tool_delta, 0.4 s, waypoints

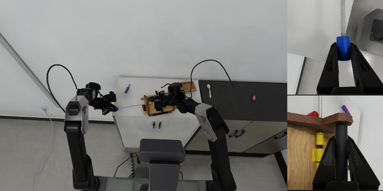R 50 812 526, -80 46 37, -13 -74 66, 17. L -171 855 481, 63 77 13, 19 1 -98, 18. Camera 927, 0 83 56, 100 0 0

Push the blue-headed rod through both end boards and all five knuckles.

R496494501504499503483 L504501505500500500497
